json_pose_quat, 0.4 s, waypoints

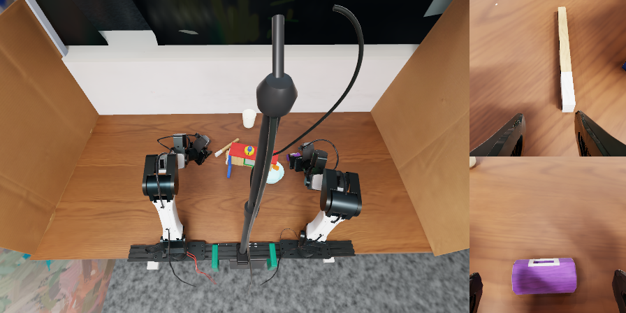R 413 -287 80, 87 13 -48, 14 -99 0, 87. L 458 153 67, 56 -61 -56, -74 -67 -2, 32. Camera -184 42 995, 55 -2 -84, -2 -100 1
{"right": {"position": [0.413, -0.287, 0.080], "rotation": [0.037, -0.859, -0.062, -0.507], "gripper": 0.087}, "left": {"position": [0.458, 0.153, 0.067], "rotation": [0.184, 0.803, -0.364, 0.434], "gripper": 0.032}}

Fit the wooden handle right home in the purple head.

{"right": {"position": [0.410, -0.285, 0.048], "rotation": [0.040, -0.863, -0.065, -0.499], "gripper": 0.088}, "left": {"position": [0.447, 0.142, 0.040], "rotation": [0.201, 0.795, -0.364, 0.442], "gripper": 0.033}}
